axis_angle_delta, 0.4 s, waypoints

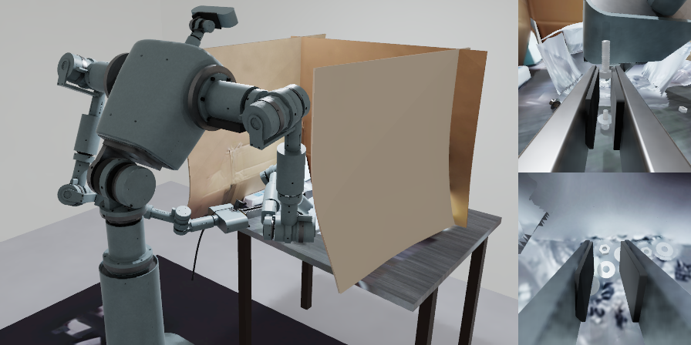R 579 -72 24, 74 -5 -67, -7 -100 0, 22. L 412 12 71, 93 -37 0, -37 -93 0, 9. Camera -983 -1142 878, 72 60 -34, 64 -77 0

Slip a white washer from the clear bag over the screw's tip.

right position: 0.0 0.0 -0.4; rotation: -0.40 -0.52 0.76 0.2; gripper: 2.2
left position: 0.0 -0.1 -0.1; rotation: 0.85 0.00 0.53 0.4; gripper: 0.3
